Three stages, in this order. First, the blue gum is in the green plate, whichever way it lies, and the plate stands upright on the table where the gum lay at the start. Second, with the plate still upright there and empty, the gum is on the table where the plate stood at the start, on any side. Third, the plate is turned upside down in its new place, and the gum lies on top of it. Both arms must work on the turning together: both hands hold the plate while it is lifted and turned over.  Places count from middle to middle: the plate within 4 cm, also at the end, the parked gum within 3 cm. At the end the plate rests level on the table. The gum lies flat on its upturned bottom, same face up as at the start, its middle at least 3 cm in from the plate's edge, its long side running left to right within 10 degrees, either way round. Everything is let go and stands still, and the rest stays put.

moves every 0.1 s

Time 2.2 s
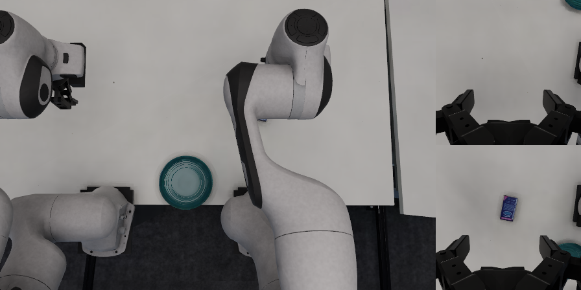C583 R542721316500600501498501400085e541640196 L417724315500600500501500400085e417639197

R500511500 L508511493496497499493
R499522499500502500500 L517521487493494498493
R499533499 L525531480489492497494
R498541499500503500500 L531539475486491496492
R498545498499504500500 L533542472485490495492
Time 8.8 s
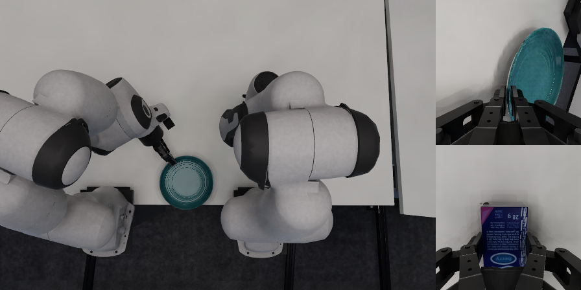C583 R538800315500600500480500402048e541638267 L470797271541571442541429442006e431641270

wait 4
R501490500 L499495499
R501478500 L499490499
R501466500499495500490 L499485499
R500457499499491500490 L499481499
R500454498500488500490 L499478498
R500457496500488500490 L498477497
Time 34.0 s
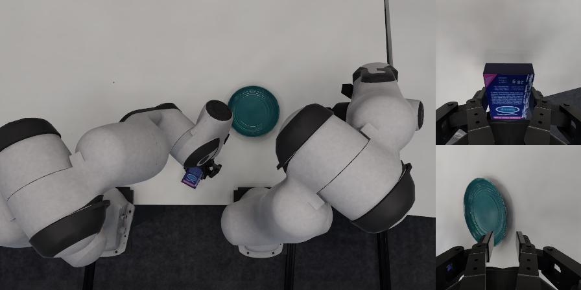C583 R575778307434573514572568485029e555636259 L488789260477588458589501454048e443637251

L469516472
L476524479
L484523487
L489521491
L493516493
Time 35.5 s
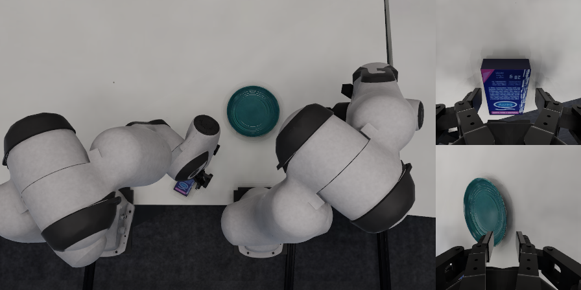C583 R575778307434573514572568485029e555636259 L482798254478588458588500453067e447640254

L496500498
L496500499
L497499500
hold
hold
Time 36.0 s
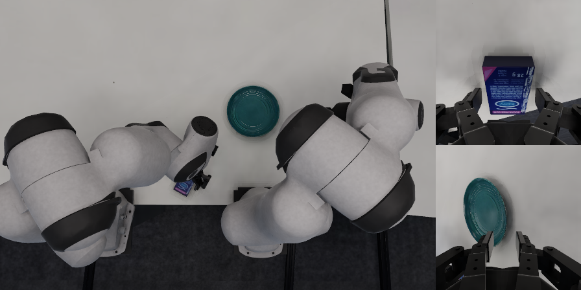C583 R575778307434573514572568485029e555636259 L481799254478588458588499453067e446639253

L500483501
L500468501
L500467501
L502461508501498498500
L504460515501496496500
L508470526502493492492
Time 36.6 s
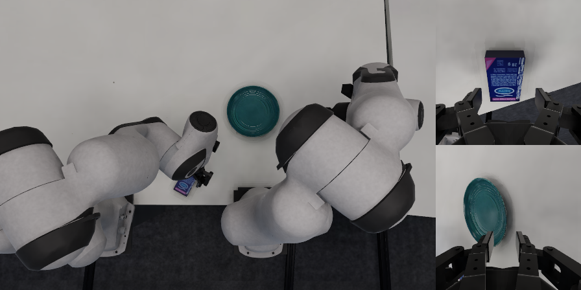C583 R575778307434573514572568485029e555636259 L484790257483590460589497455065e440635247

L512480535502492488492
L510489535501493488494
L511497539502492486495
L514501542503492486495
L514503539503493487495
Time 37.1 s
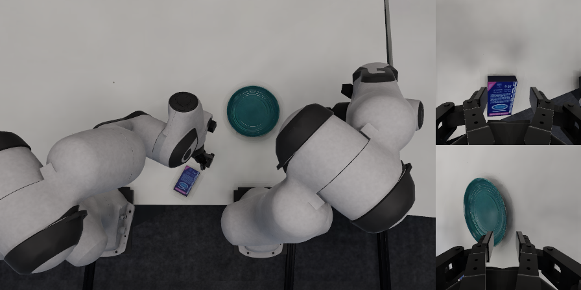C583 R575778307433573514572568485029e555636260 L489786270503593463591482463053e435634246

L516504541502493486494
L519505544502492485494
L520506542501493487500
L522507545502493486495
L524507547502493485495
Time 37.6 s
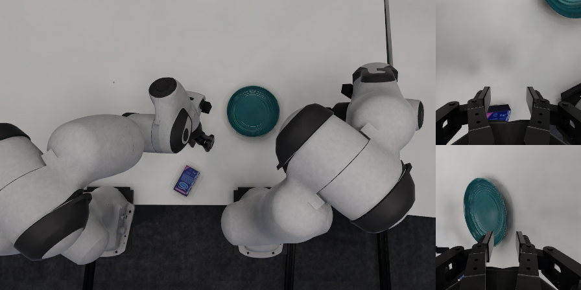C583 R575778307433573514572568485029e555636260 L495786284524592468590466471044e436635251

L523507543501493486500
R494506502 L523508545501493486494
R488511503 L525508547501493485494
R485515504 L524508545502493486500
R483519505 L526508547502493485495
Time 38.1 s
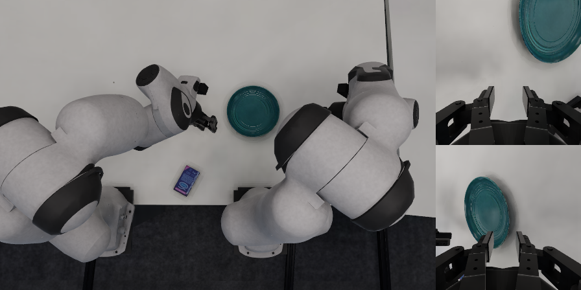C583 R571779308433573514571568485029e554636260 L501787299543587476585452478035e439638259

R483522505 L526508545502493485495
R485523504 L526507543501494485500
R491519503 L521506532500496489500
R493517503 L521505527499497489500
R495515503 L521503523499497490500
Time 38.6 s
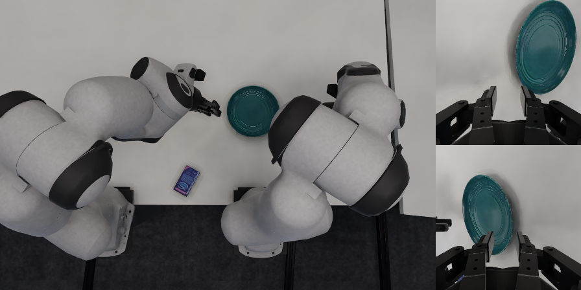C583 R566784308433573513571569485029e553638265 L505789311555582483580442482031e441642266

R495514504 L521501521499498490500
R495514504 L519501520499498490500
R497512503 L517500515498499492500
R498511503 L515500513498499492495
R498511503 L515500512498499493495
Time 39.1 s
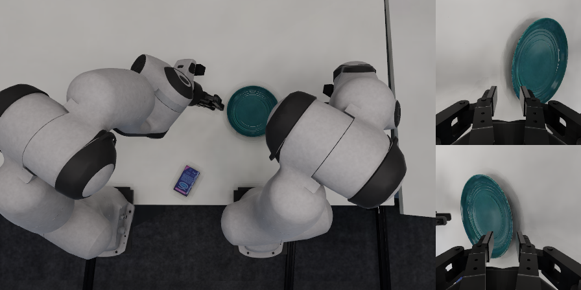C583 R564786309433573513571569485029e552639267 L507789316560578486577438483028e442644270

R498511503 L515500513498499492500
R497511503 L515500513498499492500
R497511503 L515500513498499493500
R498510503 L514500512498499493500
R499509503 L513499510498500494500
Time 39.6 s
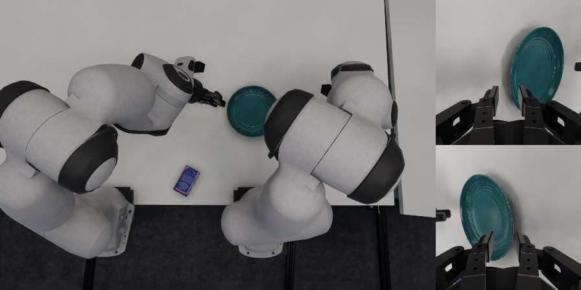C583 R563787309433573514571569485029e551639268 L509790318563576487575435484026e442645272

R500508502 L512499507498500494500
R501508502 L511499506498500495500
R501507501 L511499505498500495500
R501505501 L511498505498501495500
R501503501 L509499505498501496500
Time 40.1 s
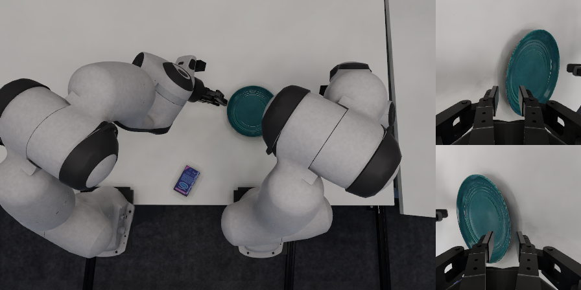C583 R562789309433573514572568485029e551640270 L511789319566574487573433485026e442646273

R501500502 L506500504
R502499503 L502501502
R502498503
R502498502 L499500498
R501498501 L499499498
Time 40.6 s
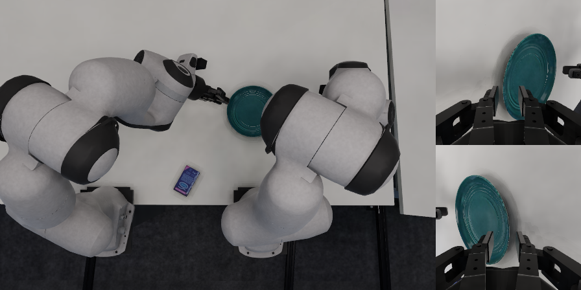C583 R563789310434574514572568486029e550641271 L512790320568572486571431486026e442647275

L499499498
L498499498
L498499499
L498499499
L498499499
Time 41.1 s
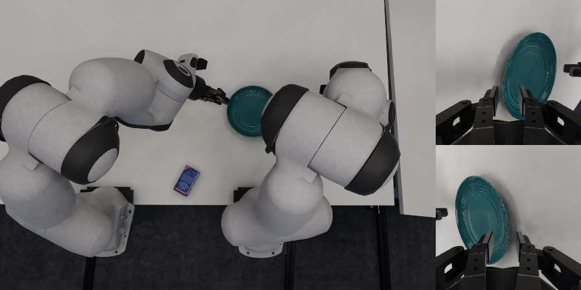C583 R563789310434574514572568485029e550641271 L512790320567573486571431485026e442647275

hold
hold
hold
hold
hold
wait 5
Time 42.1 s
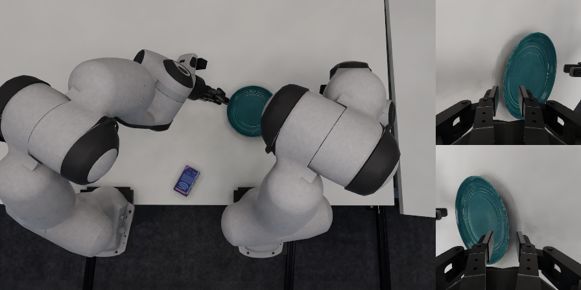C583 R563789310434574514572568485029e550641271 L512789320567573486571431485026e442647275

hold
hold
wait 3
R495507501 L506508498
R490513503 L510514496
R489514503 L511515496
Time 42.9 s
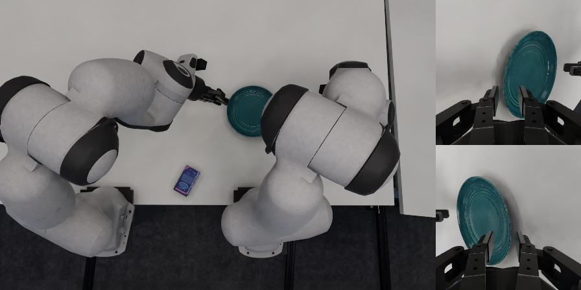C583 R562789310433573515571568485029e550641271 L512790319567573485571432485026e442647275

R488519503 L514519497
R489521501 L515521499
R493520500 L515519503
R494520500500499499494 L516518505502498500500
R496519500500499498494 L515518506503498500500
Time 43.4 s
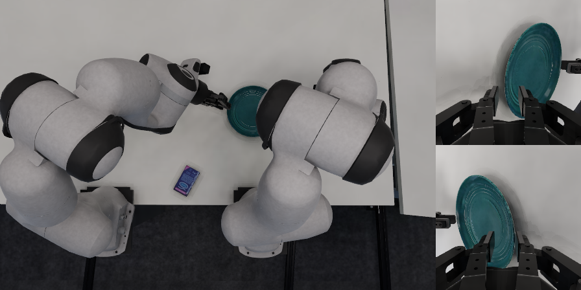C583 R558792311432572514570569484025e549642274 L514793317566573483572432486026e444649276

R497517501 L514516507503498500500
R498516502 L513515506503499500493
R498516502 L513515506503499500493
R499516503501498498493 L513514506503499499492
R499516503501498498493 L513514506503499499500
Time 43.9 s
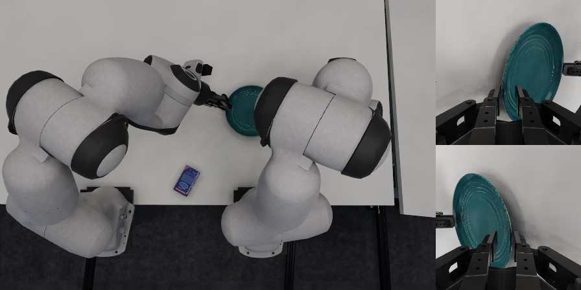C583 R556794311432572514570569483018e548643276 L515795317566573484572432486017e445650278

R499516503501498498493 L513514506503499500494
R498515504 L514513505503499499500
R498514504502499498495 L515511505503499499494
R498513504 L515510505
R499512504 L514509505
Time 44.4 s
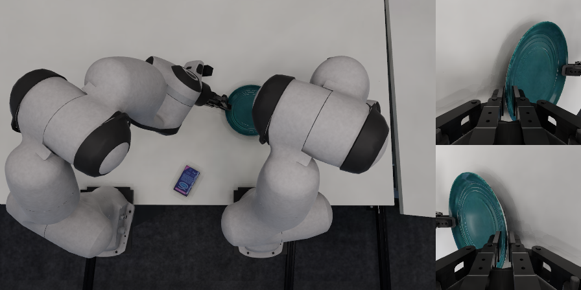C583 R555795311432572514570569484010e548644278 L516797317566573484572432486010e446651279

R499511503 L513508505
R500510503 L513508505
R500510502 L513508505
R500510502 L511508504
R501508501 L508506503
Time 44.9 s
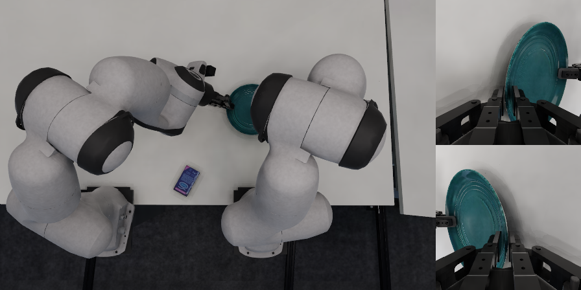C583 R555797311433573514571568485010e547645279 L518798318567573486572432485010e447653279

R502505501 L504504502
L503501501
L503501501
R500501501500500500490 L503501501500500500490
R500501501500500500490 L503501501500500500490
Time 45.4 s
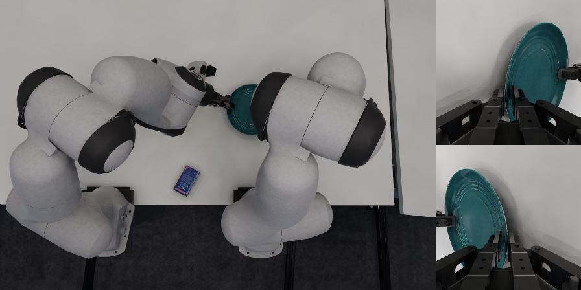C583 R555798311433573514572568486008e547646280 L518799318567573486572432485009e447653280

R500501501499500500491 L503501501500500500491
R500501501499500500491 L503501501500500500491
R500501500499500500492 L502501501500500500491
L502501501
L502501501
L502501501
L502501501
R500493500501500507492 L502492500498500493491
R501484500502500514492 L503484500497500486491
R501475500503500521492 L503474500495500478491
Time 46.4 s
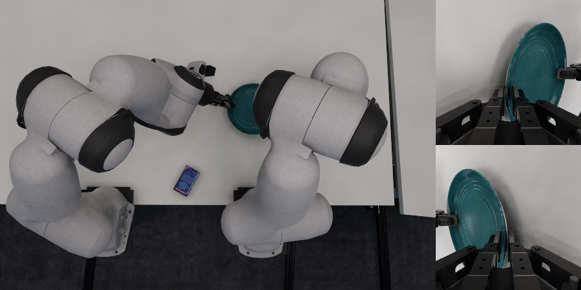C583 R556797312430570516568572486008e549647281 L519798318570570486568428485009e446653281

R499467499504499527492 L503466499493500473491
R496462499505499529492 L502460497493500471491
R494460497505498530493 L501458494493500471491
R491458495506496531493 L499458493493500471492
R490458494506495531492 L499458491493501471491
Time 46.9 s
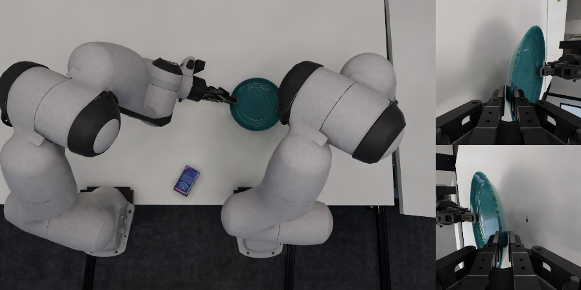C583 R557786313413543522542590491010e560652285 L521787320588543483542410491010e439654286

R492458494506496531491 L499456491492501469491
R493459493505496531490 L500455490492501469490
R494459493505496531488 L500454490492501469489
R494457492506495531488 L499454490492501469488
R494466492504495523486 L499462491493502476487
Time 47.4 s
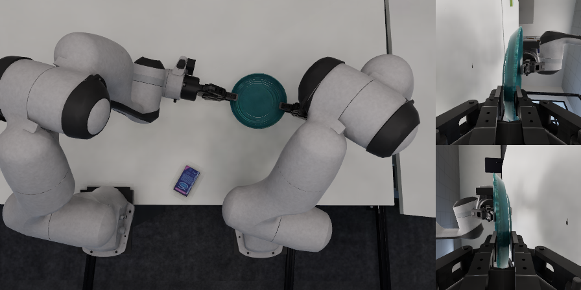C583 R557774314404512524511599498015e570659288 L521775320598512482511401497015e433658291

R495475492503496516485 L499472491495502484485
R495482492501496510484 L500480491496503490484
R494483492501496508484 L500482491497503492484
R494483492501496507490 L500482491497503493484
R494483491501496506490 L500482491497503493490
